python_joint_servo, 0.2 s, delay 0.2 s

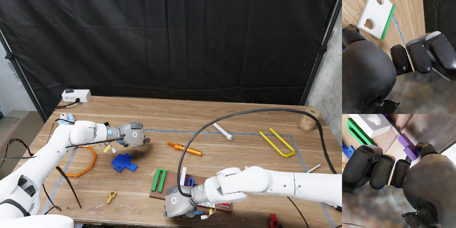R joints 1 -55 -94 -125 -62 18 23, 324 31 20, 43 -9 -90, -17 -99 2, 12, tips -67 -152 227, -66 -171 228, -31 -138 134, -12 -143 127, 7 -146 125. L joints 21 49 40 -78 114 -36 35, 634 225 58, 69 16 -70, 33 -94 12, 81, tips -62 127 221, -64 223 219, -18 147 127, 0 152 117, 17 159 112. Camera -65 50 836, 75 2 -66, 4 -100 1
right.servo_j([0.016, -0.954, -1.649, -2.180, -1.084, 0.307, 0.405])
right.gripper.move(0.012)
right.move_thumb(-0.067, -0.152, 0.227)
right.move_index(-0.066, -0.171, 0.228)
right.move_middle(-0.031, -0.138, 0.134)
right.move_ring(-0.012, -0.143, 0.127)
right.move_little(0.007, -0.146, 0.125)
left.servo_j([0.373, 0.847, 0.691, -1.353, 1.985, -0.629, 0.612])
left.gripper.move(0.081)
left.move_thumb(-0.062, 0.127, 0.221)
left.move_index(-0.064, 0.223, 0.219)
left.move_middle(-0.018, 0.147, 0.127)
left.move_ring(0.000, 0.152, 0.117)
left.move_little(0.017, 0.159, 0.112)

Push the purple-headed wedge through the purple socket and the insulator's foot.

right.servo_j([0.032, -0.943, -1.642, -2.143, -1.072, 0.330, 0.385])
right.gripper.move(0.000)
left.gripper.move(0.083)
left.move_index(-0.064, 0.222, 0.219)
